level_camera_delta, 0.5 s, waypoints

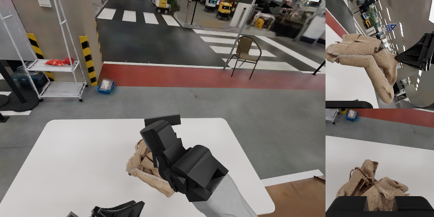R 56 444 248, -4 66 75, 98 -14 17, 8. L -17 519 118, 45 -6 89, 37 -90 -24, 74. Camera 750, 8 68 73, 99 -12 0

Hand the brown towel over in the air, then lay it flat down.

R491487512508500506492 L500500500500500500500
